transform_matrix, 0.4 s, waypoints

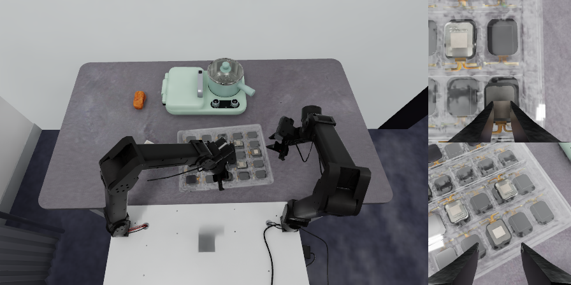R 281 -252 125, 24 56 -79, 92 -39 0, 41. L 189 -78 40, 3 -41 -91, -100 -8 0, 16. Camera -145 -11 916, 48 -3 -88, -3 -100 2
right matrix: 0.311 0.920 0.238 0.281 0.730 -0.391 0.561 -0.252 0.609 -0.001 -0.793 0.125; gripper: 0.041
left matrix: 0.073 -0.997 0.029 0.189 -0.909 -0.078 -0.409 -0.078 0.410 0.003 -0.912 0.040; gripper: 0.016

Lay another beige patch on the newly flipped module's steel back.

right matrix: 0.311 0.919 0.243 0.282 0.729 -0.395 0.559 -0.252 0.610 0.003 -0.792 0.124; gripper: 0.040
left matrix: 0.091 -0.995 0.044 0.191 -0.906 -0.101 -0.411 -0.080 0.414 -0.003 -0.910 0.028; gripper: 0.010
